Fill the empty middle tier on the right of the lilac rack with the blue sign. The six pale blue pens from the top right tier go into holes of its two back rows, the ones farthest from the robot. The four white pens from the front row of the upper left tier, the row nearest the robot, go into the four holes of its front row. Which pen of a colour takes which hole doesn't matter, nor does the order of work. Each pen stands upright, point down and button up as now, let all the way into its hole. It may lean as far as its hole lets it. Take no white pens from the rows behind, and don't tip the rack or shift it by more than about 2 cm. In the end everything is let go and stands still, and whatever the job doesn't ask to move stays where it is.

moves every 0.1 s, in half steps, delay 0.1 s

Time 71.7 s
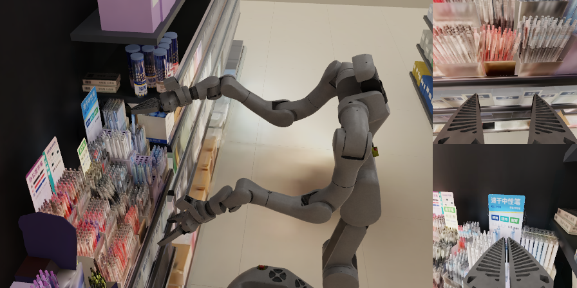C534 R416754673404520480478496598005e575762677 L450843592426566514519501598119e591782555 E500524

R484596503
R484566503
R488546502
R494524501
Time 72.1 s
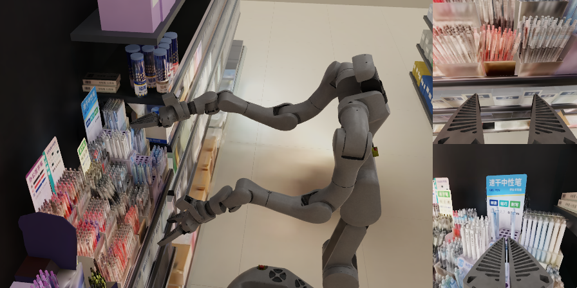C534 R413768673404520480479496598005e577765676 L450843592426566514519501598119e591782555 E500524

R498508502
hold
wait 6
R500512500
R500522500
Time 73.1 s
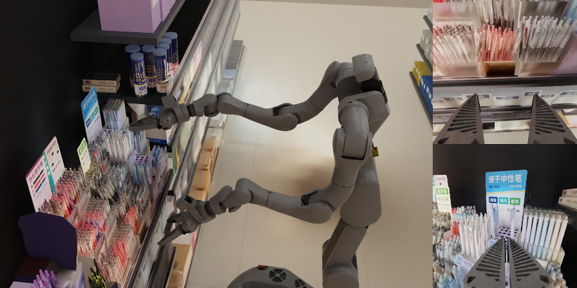C534 R412769673404520480479496598005e578765675 L450843592426566514519501598119e591782555 E500524

R500532500
R500532498
R497534496502500498496
R497534494503500495496
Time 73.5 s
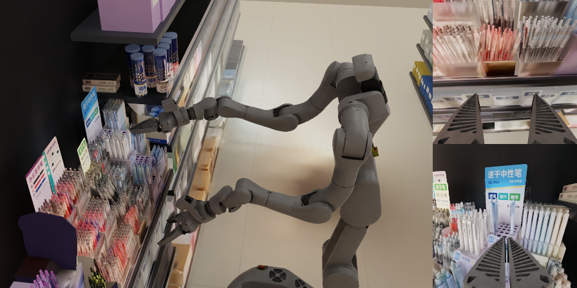C534 R412775673404521480479496598005e578765675 L450843592426566514519501598119e591782555 E500524

R497526494
R495516495502500498496
R497510496
R498504498
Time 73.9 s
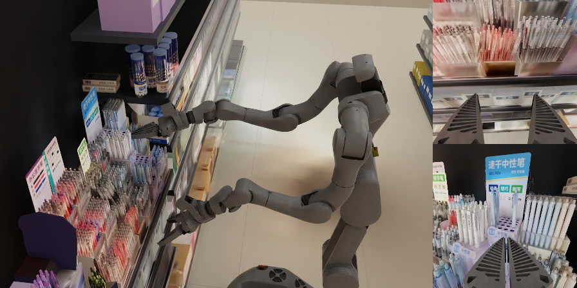C534 R412779672405523481479495598005e578765675 L450843592426566514519501598119e591782555 E500524

R498502498500500500514
R500500498500500500508
R500498498500500500505
hold
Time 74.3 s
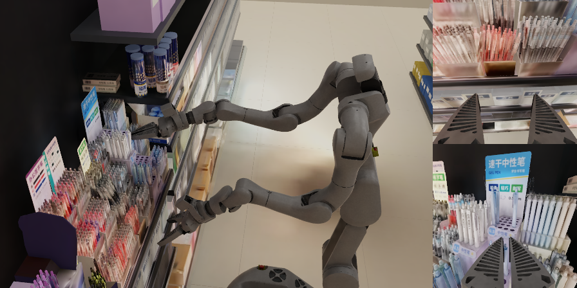C534 R412779672404523481479495598012e578765675 L450843592426566514519501598119e591782555 E500524

hold
hold
R509498503497500496500
R519492505495500493500
R525474506494500491500
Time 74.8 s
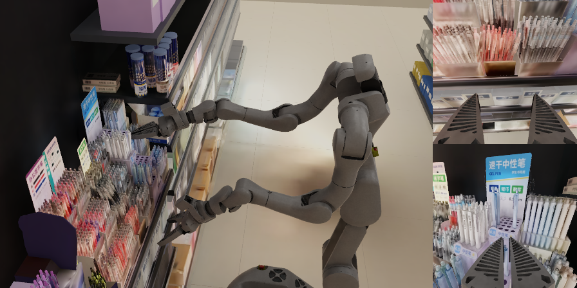C534 R413777672405524481479496598012e578765675 L450843592426566514519501598119e591782555 E500524

R526460508495500493500
R510440490495500497509
R495432472498500498509
R483420458498498500514
